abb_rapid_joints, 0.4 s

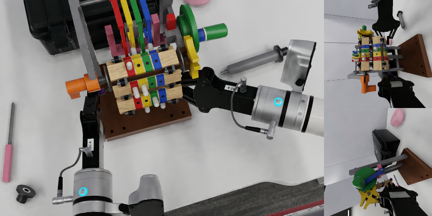R joints 15 117 -115 -31 152 58 -41, 375 -26 157, 54 82 -16, -29 0 -96, 9. L joints -5 -119 156 54 105 -56 307, 391 107 147, 97 -20 -17, -17 0 -99, 9. Camera 110 69 822, 32 -9 -94, -27 -96 0
T_ROB_R: MoveAbsJ [15.4,117.3,-115.1,-30.9,152.4,58.4,-41.0], vmax, fine, tool0;
T_ROB_R: g_MoveTo 9.4;
T_ROB_L: MoveAbsJ [-5.2,-119.4,156.5,54.3,104.7,-56.1,307.0], vmax, fine, tool0;
T_ROB_L: g_MoveTo 9.4;

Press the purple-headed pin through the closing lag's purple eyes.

T_ROB_R: g_MoveTo 0.0;
T_ROB_L: MoveAbsJ [-5.7,-120.1,156.7,53.3,104.8,-56.1,306.2], vmax, fine, tool0;
T_ROB_L: g_MoveTo 0.0;
